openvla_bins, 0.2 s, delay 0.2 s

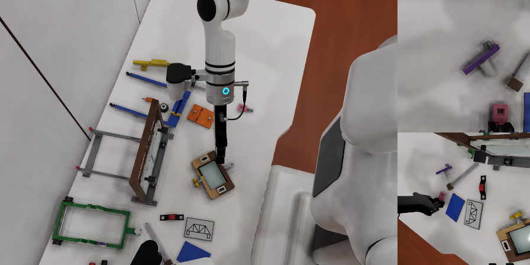R 46 52 851, 2 86 50, -3 -50 86, 14. L -23 342 873, 0 37 93, 45 -83 33, 13. Camera 949, 0 -37 -93

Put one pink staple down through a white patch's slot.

128 128 128 128 128 128 56 128 128 128 129 128 128 0
